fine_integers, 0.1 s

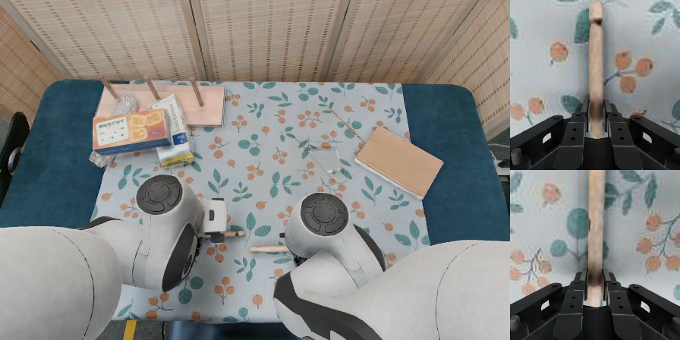R 363 -87 28, 0 1 -100, -100 -8 0, 16. L 386 160 28, 0 1 -100, -100 -8 0, 15. Camera 251 2 766, 40 3 -92, 4 -100 -1
36289,-8721,2775,-23105,21256,104,1575,38555,15956,2845,-23042,21258,8,1547

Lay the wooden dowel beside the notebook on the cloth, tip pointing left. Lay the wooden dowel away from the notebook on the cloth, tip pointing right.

36380,-8710,3175,-23105,21256,104,4973,38435,16052,3037,-23042,21258,8,5035
